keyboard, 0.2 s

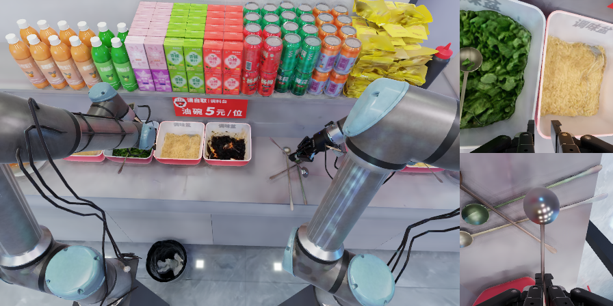R 270 926 604, -68 73 -7, -17 -24 -96, 5. L -288 921 639, 30 96 1, 95 -29 7, 23. Camera 1052, 2 83 56, 100 -3 0

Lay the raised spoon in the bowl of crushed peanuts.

R> a8 r5 s2 i5 q5 j3 x5 L> d11 r1 s4 i1 q1 l2
